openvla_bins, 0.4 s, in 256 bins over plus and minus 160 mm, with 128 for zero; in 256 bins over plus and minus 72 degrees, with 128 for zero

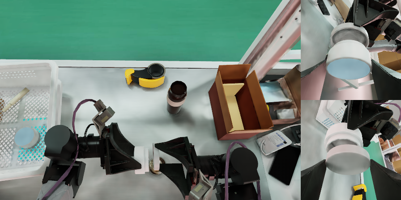R 25 157 520, -100 3 -2, -1 -88 -48, 72. L -37 156 526, 100 -4 3, 4 15 -99, 72. Camera 786, 0 -43 -90

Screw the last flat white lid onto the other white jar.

128 128 128 128 128 128 91 128 128 128 128 128 128 90
